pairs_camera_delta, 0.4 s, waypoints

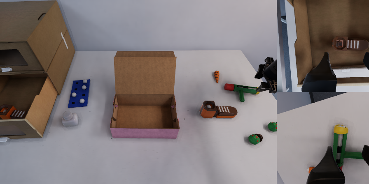R 500 -36 680, 7 41 91, -18 90 -39, 54. L -511 25 528, -10 30 95, 99 13 7, 65. Camera 575, -1 -65 -76

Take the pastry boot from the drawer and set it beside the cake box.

R: position x=+0 y=+0 z=+0 rotation rx=+0.1 ry=+0.1 rz=+0.0 grip=+1 | L: position x=+1 y=+19 z=+31 rotation rx=-3.8 ry=+7.3 rz=-3.8 grip=+1
